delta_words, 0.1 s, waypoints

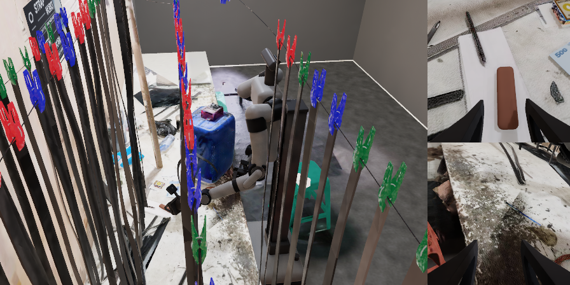R 129 1313 1516, -31 28 -91, -95 -14 29, 42. L -230 1362 1412, -68 57 46, 58 5 81, 42. Camera 1405, 0 56 83, 100 0 0

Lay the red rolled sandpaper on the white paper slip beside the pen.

R right 0 tipaway 0 open 1 L right 21 up 20 near 15 tipright 1 open 4
